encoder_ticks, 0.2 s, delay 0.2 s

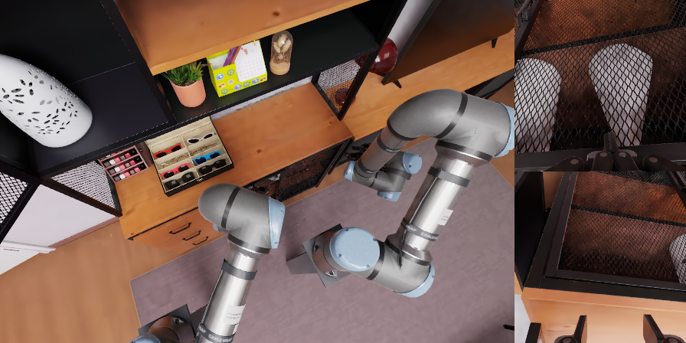R joints -139 -145 -128 28 127 127, 353 -664 -410, 67 14 -72, -21 98 0, 52. L joints -137 -164 -105 38 113 153, 422 -190 -519, 68 -15 -72, 21 98 -1, 0. Camera 53 -28 644, 35 -17 -92, -44 -90 0
466,403,589,2363,3495,3495,52,494,180,853,2478,3335,3789,0

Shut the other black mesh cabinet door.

466,403,589,2363,3495,3495,52,499,179,858,2474,3332,3794,0
